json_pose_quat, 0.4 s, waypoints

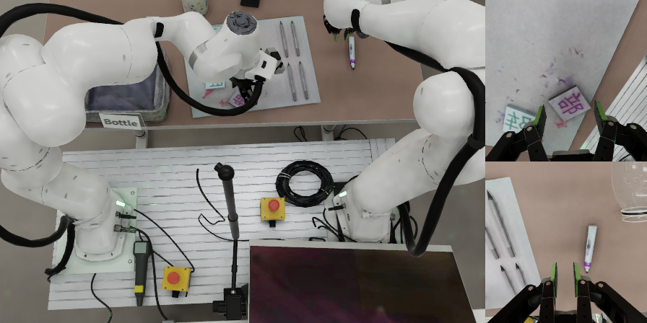R 459 -348 89, 0 -1 -100, 0 -100 1, 27. L 300 -42 37, -1 0 -100, -89 -45 1, 70. Camera -265 -25 1155, 30 -1 -95, -4 -100 0
{"right": {"position": [0.459, -0.348, 0.089], "rotation": [0.004, 1.000, -0.001, -0.002], "gripper": 0.027}, "left": {"position": [0.300, -0.042, 0.037], "rotation": [0.001, 0.852, -0.524, -0.005], "gripper": 0.070}}

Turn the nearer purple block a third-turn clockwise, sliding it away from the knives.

{"right": {"position": [0.460, -0.348, 0.089], "rotation": [-0.001, 1.000, 0.004, -0.005]}, "left": {"position": [0.293, -0.034, 0.036], "rotation": [-0.001, 0.905, -0.425, 0.000]}}
